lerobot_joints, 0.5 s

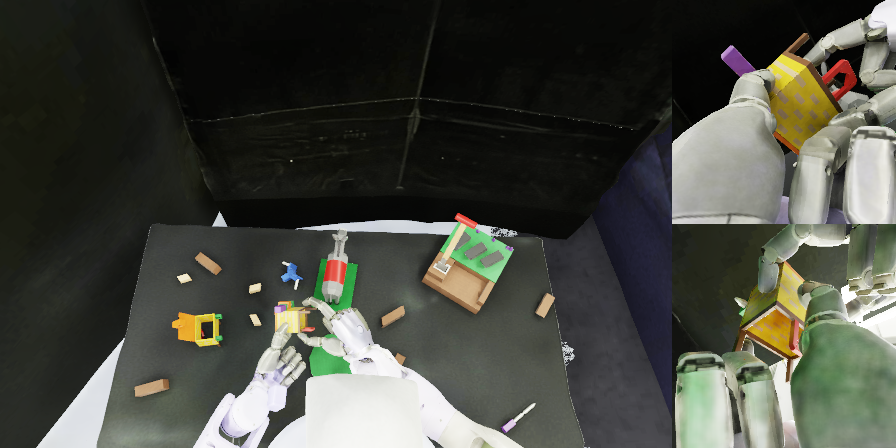R joints 23 -25 33 88 -119 -37 4, 418 94 158, 30 93 -23, -86 16 -49, 66, tips -50 -65 199, -47 -141 197, -18 -81 94, 4 -77 91, 19 -89 78. L joints -16 -31 73 119 -4 -15 -11, 390 121 175, 69 -55 46, 32 -34 -89, 66, tips -52 65 198, -52 145 197, -19 77 97, 5 76 97, 19 85 80. Camera 75 38 1285, 47 -2 -88, -2 -100 1
{"right_j1.pos": 23.3, "right_j2.pos": -24.5, "right_j3.pos": 33.2, "right_j4.pos": 88.4, "right_j5.pos": -119.1, "right_j6.pos": -37.5, "right_j7.pos": 3.6, "right_grip.pos": 70, "right_thumb_x.pos": -49.8, "right_thumb_y.pos": -64.6, "right_thumb_z.pos": 198.9, "right_index_x.pos": -46.8, "right_index_y.pos": -141.0, "right_index_z.pos": 196.7, "right_middle_x.pos": -17.8, "right_middle_y.pos": -80.9, "right_middle_z.pos": 93.8, "right_ring_x.pos": 3.8, "right_ring_y.pos": -77.5, "right_ring_z.pos": 91.1, "right_little_x.pos": 19.0, "right_little_y.pos": -89.1, "right_little_z.pos": 77.6, "left_j1.pos": -16.4, "left_j2.pos": -30.7, "left_j3.pos": 73.2, "left_j4.pos": 119.3, "left_j5.pos": -4.0, "left_j6.pos": -14.9, "left_j7.pos": -11.2, "left_grip.pos": 69, "left_thumb_x.pos": -52.1, "left_thumb_y.pos": 65.1, "left_thumb_z.pos": 197.6, "left_index_x.pos": -51.6, "left_index_y.pos": 145.2, "left_index_z.pos": 196.9, "left_middle_x.pos": -19.2, "left_middle_y.pos": 77.2, "left_middle_z.pos": 97.3, "left_ring_x.pos": 4.6, "left_ring_y.pos": 75.9, "left_ring_z.pos": 97.2, "left_little_x.pos": 18.6, "left_little_y.pos": 85.4, "left_little_z.pos": 80.4}

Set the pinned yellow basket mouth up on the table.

{"right_j1.pos": 23.9, "right_j2.pos": -23.0, "right_j3.pos": 32.9, "right_j4.pos": 86.8, "right_j5.pos": -119.6, "right_j6.pos": -37.7, "right_j7.pos": 3.6, "right_grip.pos": 73, "right_thumb_x.pos": -49.8, "right_thumb_y.pos": -64.8, "right_thumb_z.pos": 198.9, "right_index_x.pos": -46.7, "right_index_y.pos": -140.8, "right_index_z.pos": 196.7, "right_middle_x.pos": -17.8, "right_middle_y.pos": -80.9, "right_middle_z.pos": 93.7, "right_ring_x.pos": 3.8, "right_ring_y.pos": -77.5, "right_ring_z.pos": 91.1, "right_little_x.pos": 19.0, "right_little_y.pos": -89.1, "right_little_z.pos": 77.6, "left_j1.pos": -16.4, "left_j2.pos": -30.7, "left_j3.pos": 73.2, "left_j4.pos": 119.3, "left_j5.pos": -4.0, "left_j6.pos": -14.9, "left_j7.pos": -11.2, "left_grip.pos": 51, "left_thumb_x.pos": -52.4, "left_thumb_y.pos": 64.6, "left_thumb_z.pos": 197.6, "left_index_x.pos": -51.6, "left_index_y.pos": 145.3, "left_index_z.pos": 196.9, "left_middle_x.pos": -19.1, "left_middle_y.pos": 77.2, "left_middle_z.pos": 97.3, "left_ring_x.pos": 4.6, "left_ring_y.pos": 75.9, "left_ring_z.pos": 97.2, "left_little_x.pos": 18.6, "left_little_y.pos": 85.4, "left_little_z.pos": 80.4}
